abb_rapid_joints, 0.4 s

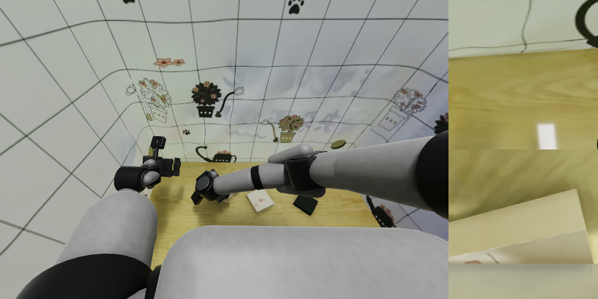R joints -40 -11 -97 -64 -46 55 -75, 427 74 48, 23 -34 -91, 83 56 -1, 88. L joints 28 27 23 -145 24 65 -10, 467 289 179, 74 -8 -67, -9 -100 1, 89. Torso joints 686. Base. Camera 63 58 687, 69 1 -72, 1 -100 0
T_ROB_R: MoveAbsJ [-40.4,-11.1,-97.4,-63.7,-46.4,54.6,-74.6], vmax, fine, tool0;
T_ROB_R: g_MoveTo 87.6;
T_ROB_L: MoveAbsJ [28.2,27.4,22.7,-144.7,23.8,64.6,-10.0], vmax, fine, tool0;
T_ROB_L: g_MoveTo 89.0;
Set_torso [686.4];
Set_base [0.0,0.0,0.0];

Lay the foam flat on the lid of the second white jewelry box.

T_ROB_R: MoveAbsJ [-40.3,-11.5,-97.4,-62.9,-46.4,54.5,-74.6], vmax, fine, tool0;
T_ROB_R: g_MoveTo 89.7;
